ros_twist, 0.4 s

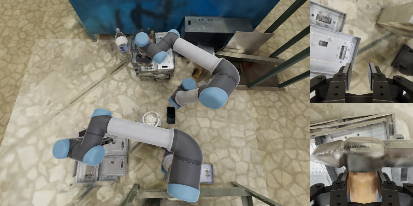R 367 -297 315, 3 -24 -97, 99 13 0, 34. L 405 345 352, -28 -19 -94, -77 -54 34, 24. Camera 135 272 1173, 8 -28 -96, -96 -28 0

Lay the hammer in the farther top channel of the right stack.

right_twist: {linear: {x: -0.017, y: -0.049, z: -0.066}, angular: {x: 0.00, y: -0.01, z: 0.38}}
right_gripper: {position: 0.000}
left_twist: {linear: {x: 0.000, y: 0.000, z: 0.000}, angular: {x: 0.00, y: 0.00, z: 0.00}}
left_gripper: {position: 0.024}
